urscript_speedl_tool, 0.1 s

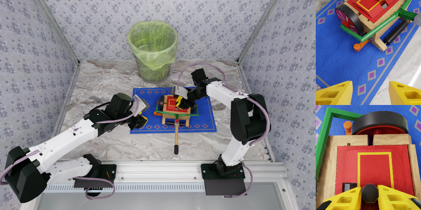R 107 758 450, -61 79 8, 13 0 99, 17. L -80 691 340, 56 73 40, 61 -3 -79, 38. Camera 853, -1 87 50, 100 1 0

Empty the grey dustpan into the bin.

speedl(in_tool([0.000, 0.000, 0.000, 0.00, 0.00, 0.00]), a=5) # right
rq_move(255) # right
speedl(in_tool([-0.058, -0.075, 0.040, -0.38, 0.10, 0.33]), a=5) # left
rq_move(153) # left
